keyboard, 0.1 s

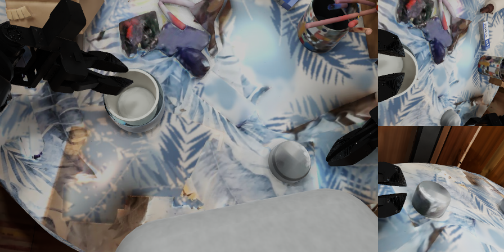R 310 838 114, -75 45 -49, 5 77 64, 11. L -129 756 275, 67 74 13, 38 -18 -91, 27. Camera 894, 0 98 22, 100 0 0

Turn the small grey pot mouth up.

R> x1 L> d5 s3 k1 x5
